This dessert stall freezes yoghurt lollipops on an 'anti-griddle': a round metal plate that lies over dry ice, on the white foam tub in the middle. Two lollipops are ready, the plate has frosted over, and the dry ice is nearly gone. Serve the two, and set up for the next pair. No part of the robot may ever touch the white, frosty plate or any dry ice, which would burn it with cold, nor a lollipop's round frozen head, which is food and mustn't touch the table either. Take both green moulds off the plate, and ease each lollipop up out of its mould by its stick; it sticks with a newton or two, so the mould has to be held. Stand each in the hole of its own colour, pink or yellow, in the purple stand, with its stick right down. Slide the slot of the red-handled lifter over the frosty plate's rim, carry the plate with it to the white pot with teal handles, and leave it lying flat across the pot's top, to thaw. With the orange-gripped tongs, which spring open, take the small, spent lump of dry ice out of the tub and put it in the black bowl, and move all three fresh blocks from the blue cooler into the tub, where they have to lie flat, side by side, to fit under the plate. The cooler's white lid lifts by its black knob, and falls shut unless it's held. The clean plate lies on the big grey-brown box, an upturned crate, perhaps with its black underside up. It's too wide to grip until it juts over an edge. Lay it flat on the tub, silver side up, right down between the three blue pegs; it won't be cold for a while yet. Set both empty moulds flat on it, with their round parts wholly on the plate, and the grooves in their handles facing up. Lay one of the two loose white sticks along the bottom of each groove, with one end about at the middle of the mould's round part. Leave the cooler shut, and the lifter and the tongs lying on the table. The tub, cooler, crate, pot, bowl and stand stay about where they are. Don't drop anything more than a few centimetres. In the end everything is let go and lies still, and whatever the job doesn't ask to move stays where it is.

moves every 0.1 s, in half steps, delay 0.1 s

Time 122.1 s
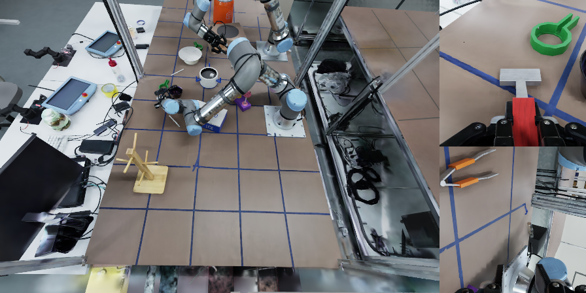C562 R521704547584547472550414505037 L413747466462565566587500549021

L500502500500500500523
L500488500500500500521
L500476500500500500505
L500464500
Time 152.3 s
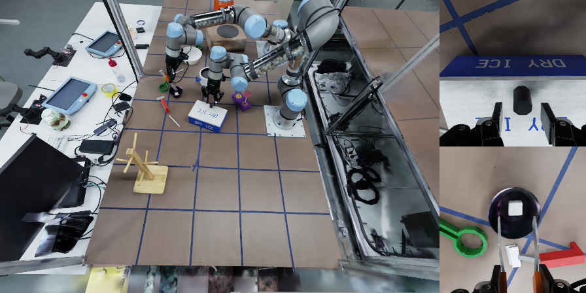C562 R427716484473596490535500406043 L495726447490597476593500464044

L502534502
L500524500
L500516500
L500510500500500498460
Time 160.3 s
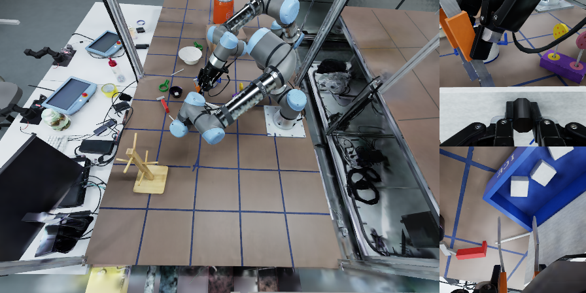C562 R477696445451585482536501407043 L486705425531550581593500464021

R512496494
R506498496
R504498498
hold
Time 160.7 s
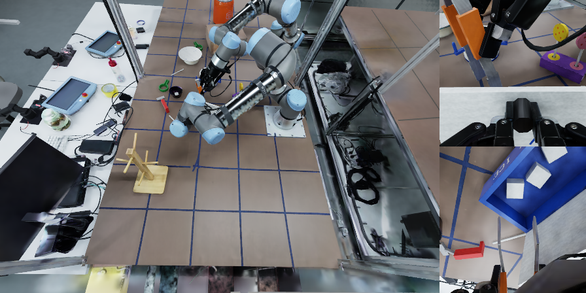C562 R479696444451585481536500407043 L487705425531550581593500464021

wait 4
R498514500
R498526500500502500500
R498536500
R496546500500504500500
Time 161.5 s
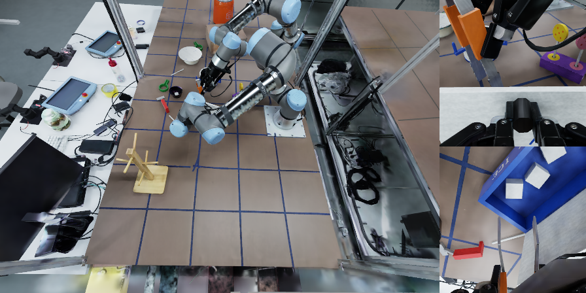C562 R479696444450585481536500407043 L487705425531550581593500464021

R498554498
R498558498500504500500
R498558498
R498550498
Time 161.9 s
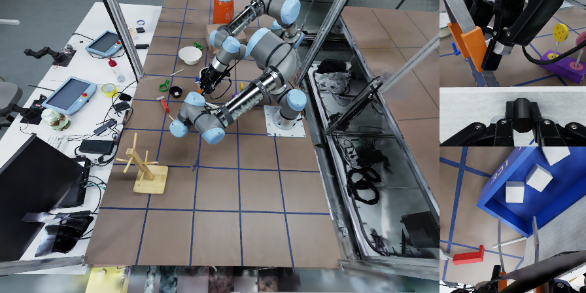C562 R479701444450585481535500406043 L487705425531550581593500464021

R498550498500502500500
R500550498
R500552500
R500554500500502500500
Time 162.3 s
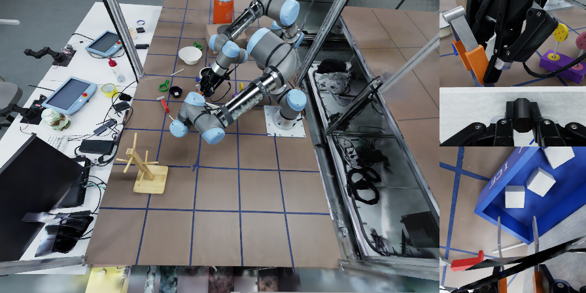C562 R479706444450584482534500406043 L487705425531550581593500464021

R500556500
R500558500
R500558498502502500500
R500550498
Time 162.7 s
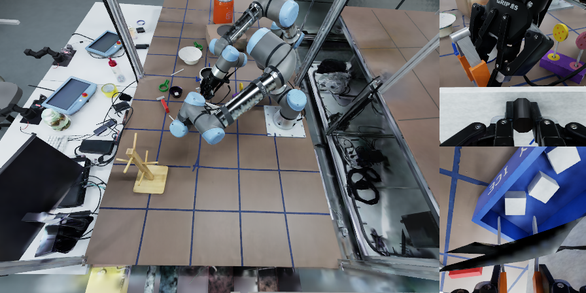C562 R479712444449584482534500406043 L487705425531550581593500464021

R500550498
R500550500
R500548500
R500546500
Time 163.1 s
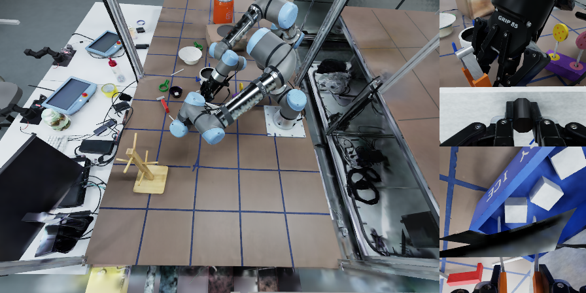C562 R478717444449584482533500406043 L487705425531550581593500464021

R500540500
R500536500
R500528500
R500522500
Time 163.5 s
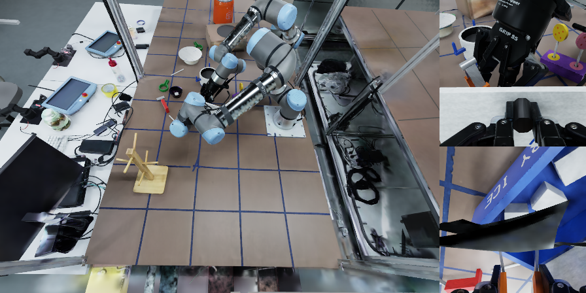C562 R478721444449584483533500406043 L487705425531550581593500464021

R500516500500500500492
R502512500500500500492
R502510500500500500492
R500506502
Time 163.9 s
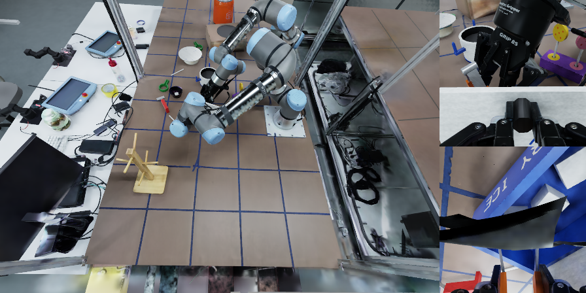C562 R478723444449584482533500406041 L487705425531550581593500464021

R500504500
hold
R500490500
R500476500
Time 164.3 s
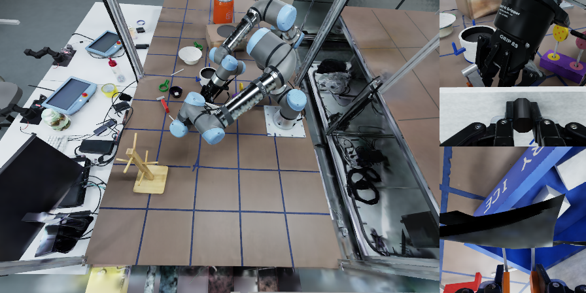C562 R478723444449584482533500406037 L487705425531550581593500464021

R500462500
R500450500
R500440498
R500434498
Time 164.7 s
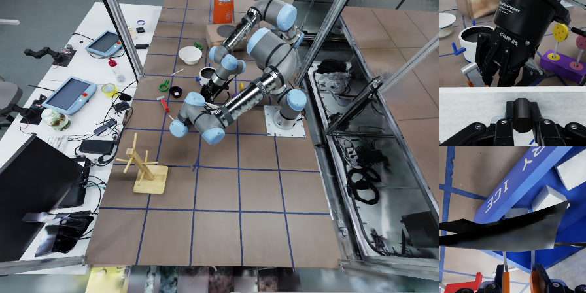C562 R479722444449585483533501406037 L487705425531550581593500464021

R500436498
R500440498
R498440498
R498442498
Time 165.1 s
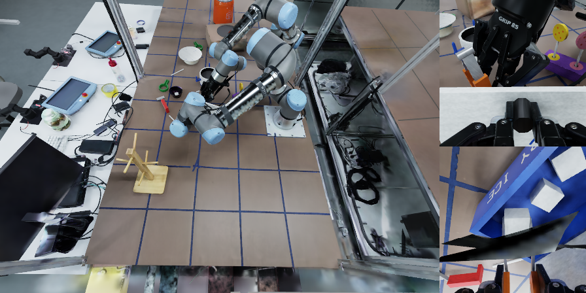C562 R479716444449585483533501406037 L487705425531550581593500464021

R498452498
R498462498
R500472498
R500478498
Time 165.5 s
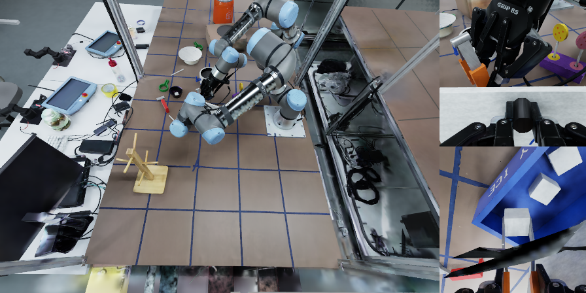C562 R479712444449585483533501406037 L487705425531550581593500464021

R500482500
R500488500
R500494500
hold
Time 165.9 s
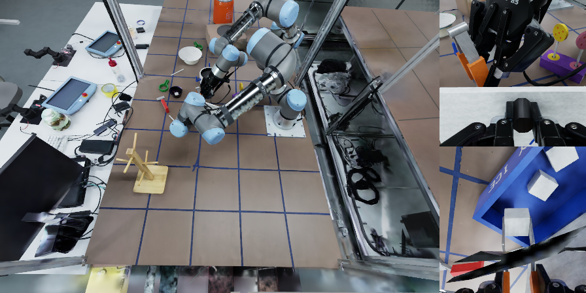C562 R478709444449584483533501406037 L487705425531550581593500464021

hold
R500506500
R500506500
R500506500
R500506500
R500506500
R500506500
R500504500
R498502508
R495496530
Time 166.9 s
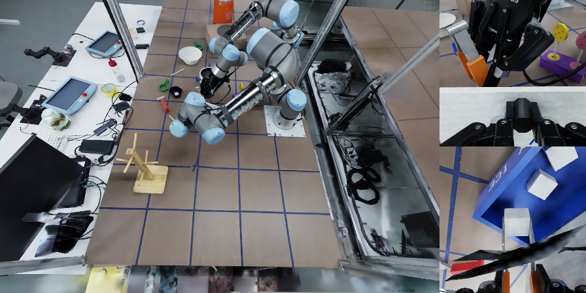C562 R478709444449584482533500406037 L487705425531550581593500464021

R490488562
R483474605
R479464649
R486462687
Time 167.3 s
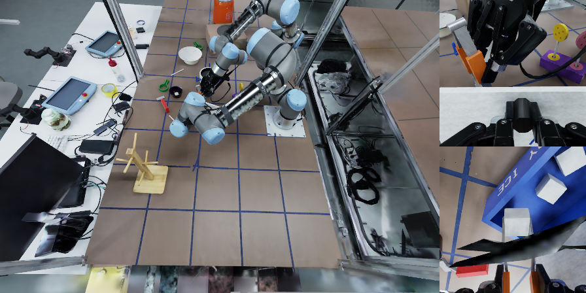C562 R478709449449584483533501406037 L487705425531550581593500464021

R499462718498500502500
R516466740
R534472753498498504500
R532480697
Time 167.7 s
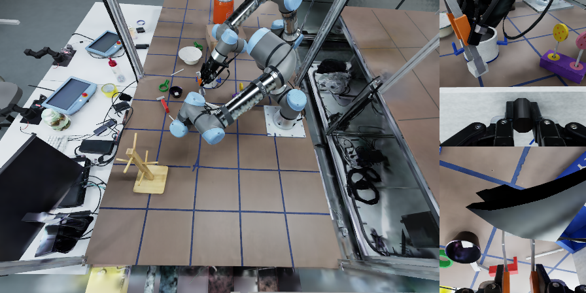C562 R478706473449584482534500406037 L487705425531550581593500464021

R546486695
R558494688498498504500
R570498690
R576502680498498506500
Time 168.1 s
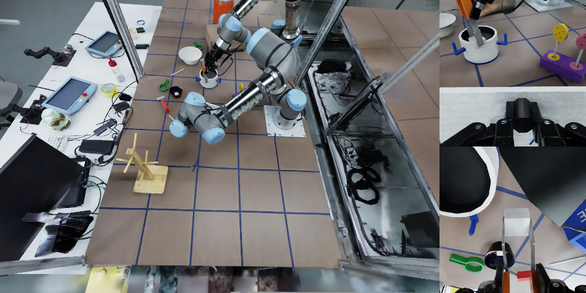C562 R483704498449584481535500406037 L487705425531550581593500464021

R571504654
R556504616
R537502577
R521500545
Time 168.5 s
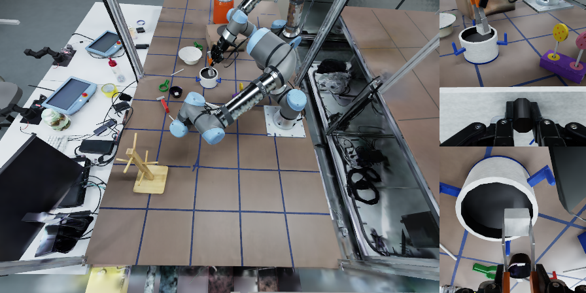C562 R492705516447583480535500406037 L487705425531550581593500464021

R509498526
R502496514
R498494510
R498494506
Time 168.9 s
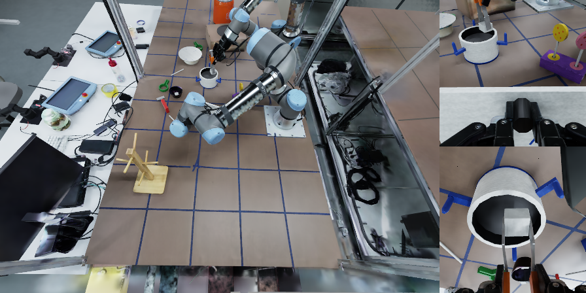C562 R494706520447583480536501407037 L487705425531550581593500464021

R498494504
R498494502
R498496502
hold
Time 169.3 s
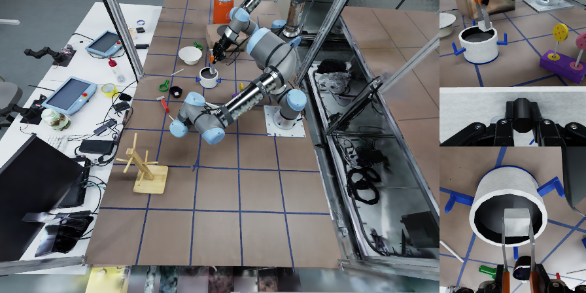C562 R494705521447582480535501406037 L487705425531550581593500464021

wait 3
R502514498
R502526498498500502500
R502536498
R504546498
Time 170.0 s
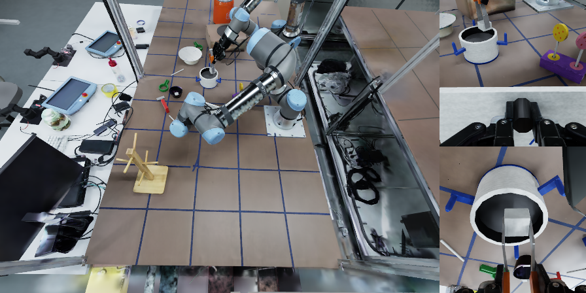C562 R494706521446582480535500406037 L487705425531550581593500464021

R504546498
R504546500
R502540500
R502536500
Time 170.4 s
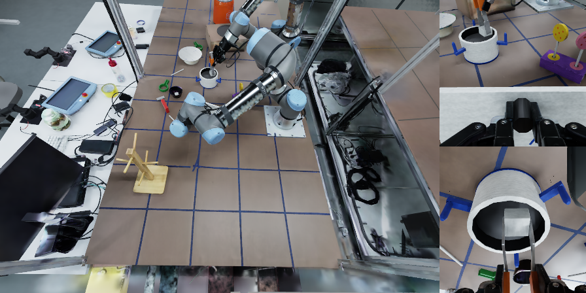C562 R494711521446581480535500406037 L487705425531550581593500464021

R502528500
R502520500
R502512500500500500506
R502508500500500500506
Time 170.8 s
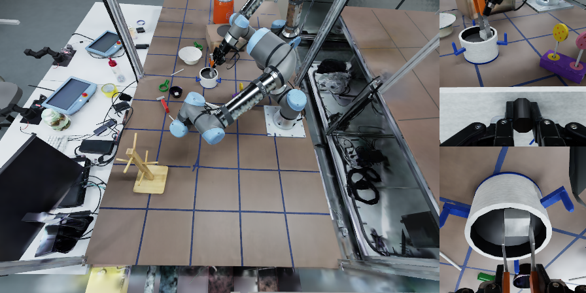C562 R494714521446581480535500406037 L487705425531550581593500464021

R502506500500500500506
R500506500500500500506
R500492500
R500478498
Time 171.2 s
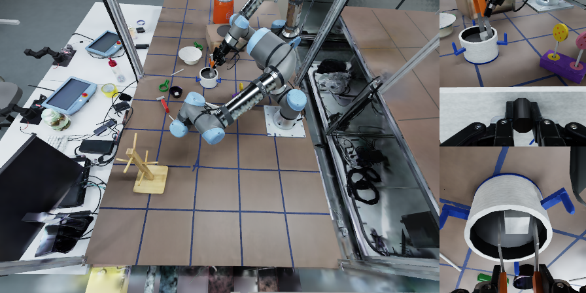C562 R494714521445581480535500406043 L487705425531550581593500464021

R500464500
R500452498
R500446498
R500444498
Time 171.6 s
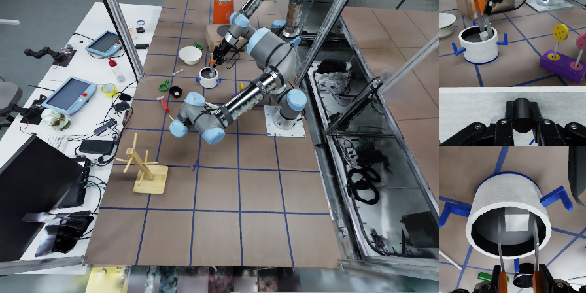C562 R494712521446582480535500406043 L487705425531550581593500464021

R500444498
R500454498
R500466498
R500478498
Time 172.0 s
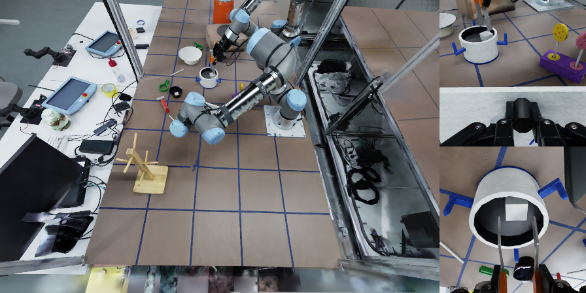C562 R494706521446582480535500406043 L487705425531550581593500464021

R500484498
R500488498
R500492498
R502494498
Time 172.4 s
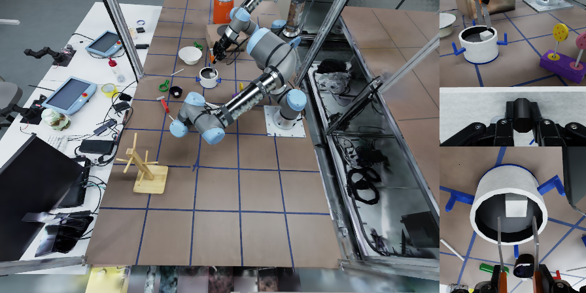C562 R494705521446581480535500406043 L487705425531550581593500464021

hold
hold
hold
hold
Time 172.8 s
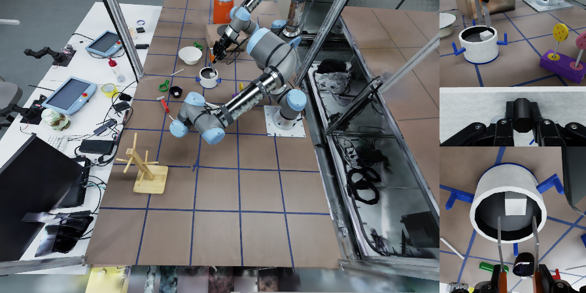C562 R494704521445581480535500406043 L487705425531550581593500464021

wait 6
R496502488500496500500
R488500450502490500500
R481498395502478498500
R474496329502466498500
R476500267504454496500
R489506216504444496500
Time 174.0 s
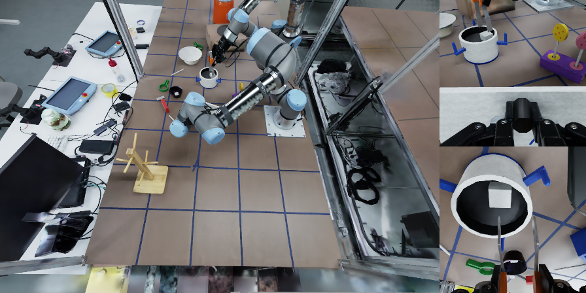C562 R492704510447582476542501409043 L487705425531550581593500464021

R496506266504454498500
R514514245504450498500
R533522233504448498500
R533520287502460498500
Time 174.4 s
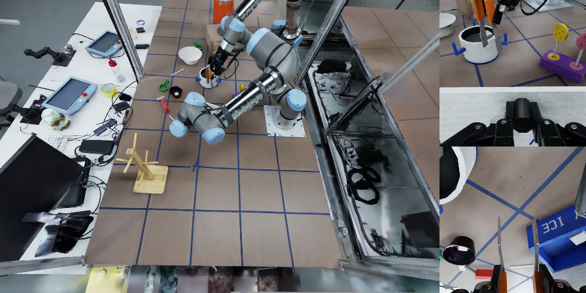C562 R491705480454583467560501420043 L487705425531550581593500464021

R549526276502456498500
R561530284502458498500
R567530298502460498500
R561526334502468498500
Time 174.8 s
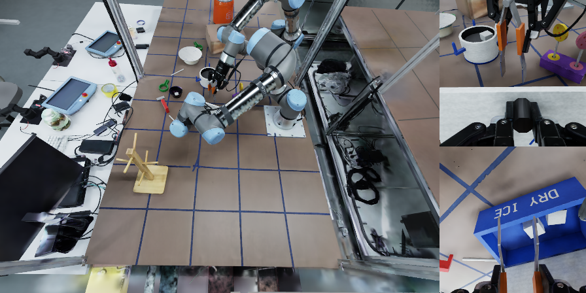C562 R496708452462583460573501432043 L487705425531550581593500464021

R544520387502478498500
R528512431502486500500
R515506464500492500500
R507502482
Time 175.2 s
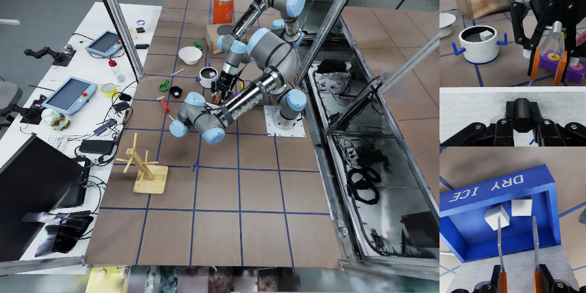C562 R502710436467584457580501440043 L487705425531550581593500464021

R504500492
R502500496
hold
hold
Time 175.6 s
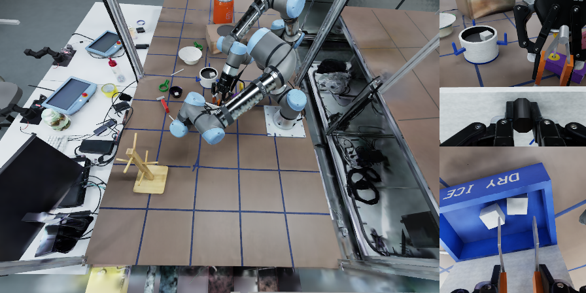C562 R503711435467584457581501442043 L487705425531550581593500464021

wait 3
R502506500504500496500
R502512500506500494500
R502526500506500494500
R502536500506500494500
R502544500
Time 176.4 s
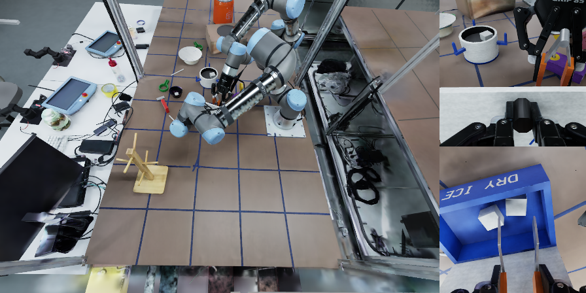C562 R503712435469585458581501442043 L487705425531550581593500464021

R502548500
R500550502
R500544502
R500542502
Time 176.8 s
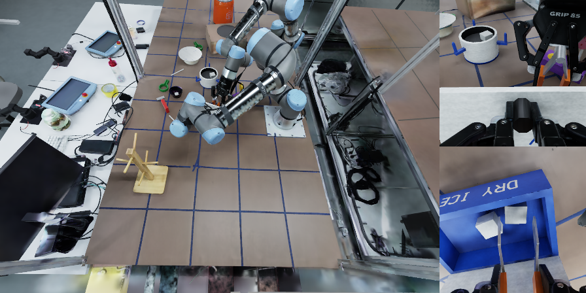C562 R503717434470586459581501442043 L487705425531550581593500464021

R500538502
R500534502
R500530502
R500522502
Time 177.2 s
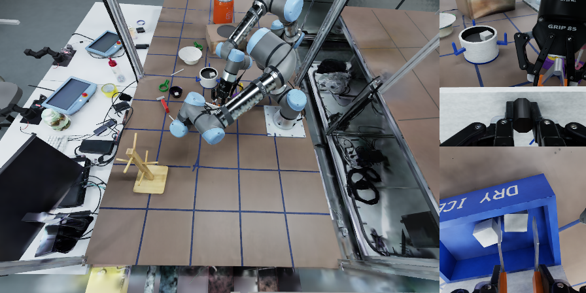C562 R503721434470586459582501442043 L487705425531550581593500464021

R500516502
R500510502500500500492
R500506504500500500492
R500504504500500500492
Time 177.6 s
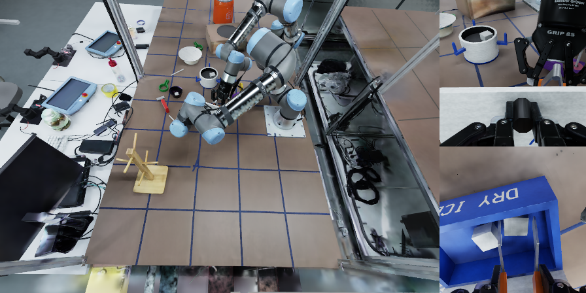C562 R503723434470586459582501442043 L487705425531550581593500464021

R500502502
hold
hold
R498488502
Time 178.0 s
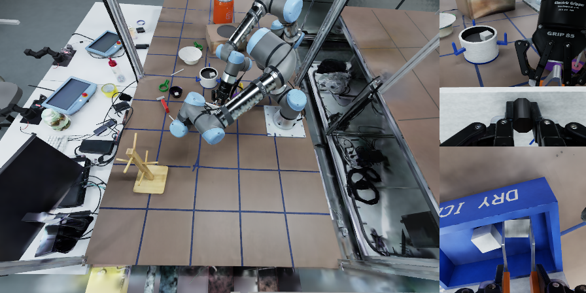C562 R503724434470586458582500442037 L487705425531550581593500464021

R498476502
R498464502
R498452500
R496442498
R496440498
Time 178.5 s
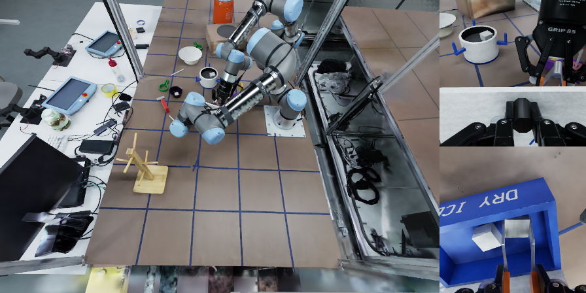C562 R504721435471586459582500442037 L487705425531550581593500464021

R496440498
R496448498
R498448498
R498448498
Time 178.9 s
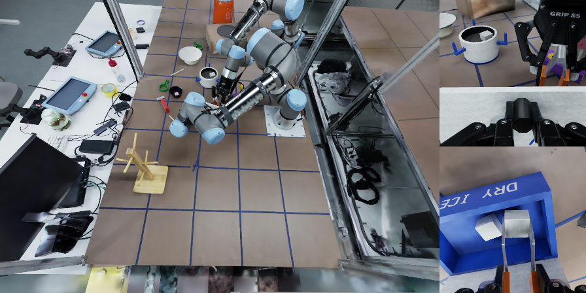C562 R503716435471586459582500442037 L487705425531550581593500464021

R498444498
R498442498
R498440498
R498440498
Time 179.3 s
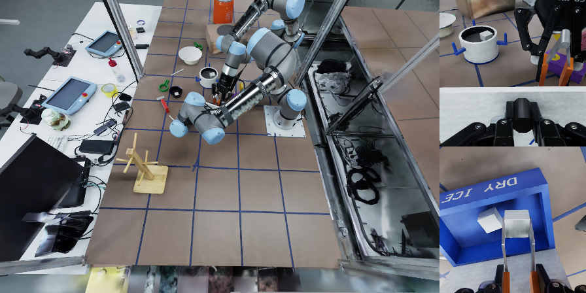C562 R503711435471586459582500442037 L487705425531550581593500464021

R498440498
R498450498
R498462498
R500472498
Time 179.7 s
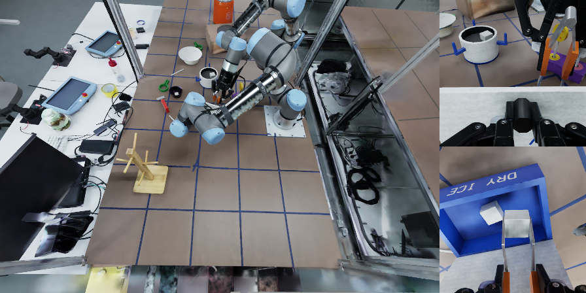C562 R503705435470586459582500442037 L487705425531550581593500464021

R500480498
R500484498
R500488498
R500492498
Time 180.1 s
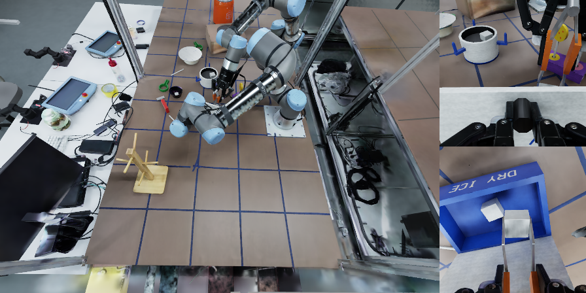C562 R503703435470586459582500442037 L487705425531550581593500464021

hold
hold
hold
hold
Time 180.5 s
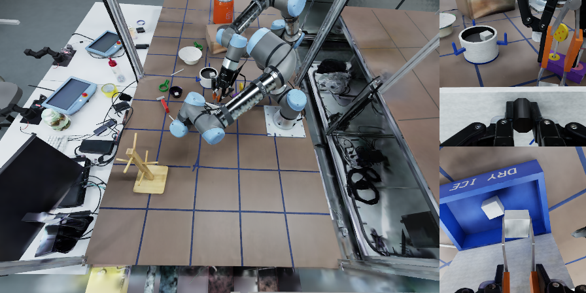C562 R503702435470586459581500442037 L487705425531550581593500464021

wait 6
R498504506
R491504516502496500500
R479506535506492500500
R466506559510484498500
R449504588512478498500
R440506612514472496500
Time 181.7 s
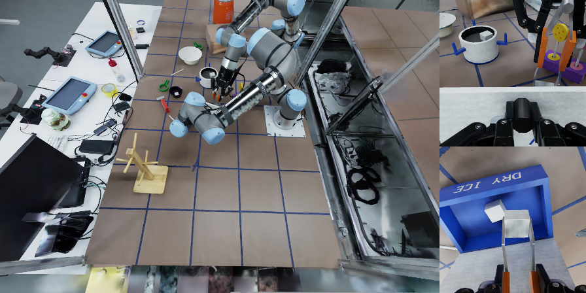C562 R502703438472587459584501445037 L487705425531550581593500464021

R434506636516466495500
R431506656516460493500
R432506672516456493500
R434506686512452492500
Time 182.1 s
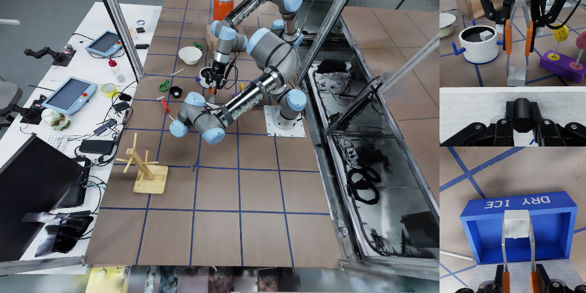C562 R495704452479590462590503457037 L487705425531550581593500464021

R440504696510450492500
R449500702504448492500
R459496703500448492500
R469494703496448492500
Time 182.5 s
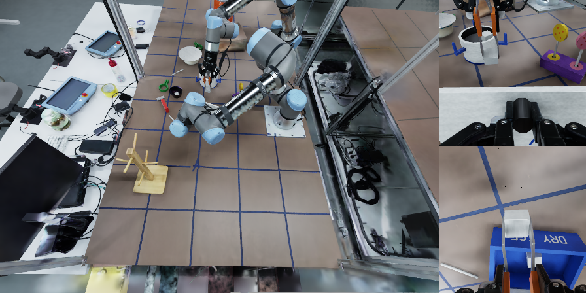C562 R488705475490592463597501477037 L487705425531550581593500464021

R478490697492450492500
R488488688488452494500
R496484678484456495500
R501482666482458497500
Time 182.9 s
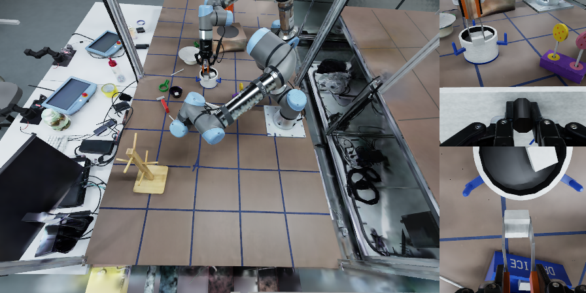C562 R485704498501591459600498499037 L487705425531550581593500464021

R507480652480462499500
R508480636480466501500
R510480618480472503500
R509482598482478503500
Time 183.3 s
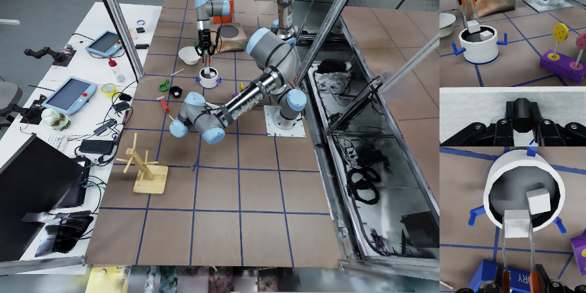C562 R485703516510588453599497516037 L487705425531550581593500464021

R509484578484482503500
R506488556488488502500
R503492538492492502500
R501494522496496500500
